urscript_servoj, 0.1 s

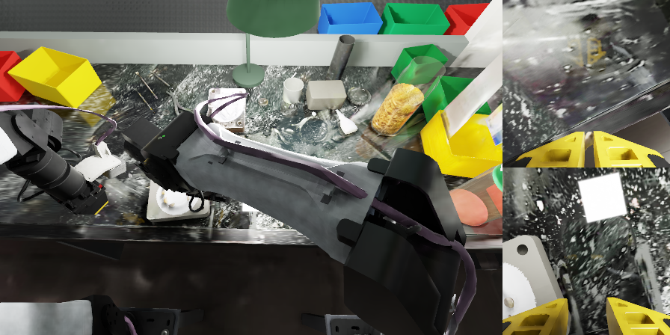R joints 58 120 100 -64 20 68, 275 81 95, 35 -10 -93, -20 -98 3, 25. L joints 22 90 59 -60 0 52, 234 347 67, -3 -1 -100, -50 -87 2, 5. Camera 56 -1 559, 49 2 -87, 3 -100 -1
servoj([1.0068, 2.0919, 1.7505, -1.1195, 0.3572, 1.1828]) # right
rq_move(188) # right
servoj([0.3809, 1.5738, 1.0235, -1.0502, -0.0047, 0.9089]) # left
rq_move(241) # left

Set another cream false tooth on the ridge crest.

servoj([0.9217, 1.9531, 1.5253, -0.9387, 0.2974, 0.9597]) # right
rq_move(184) # right
servoj([0.2498, 1.5047, 1.0346, -1.1124, -0.0057, 0.8854]) # left
rq_move(252) # left
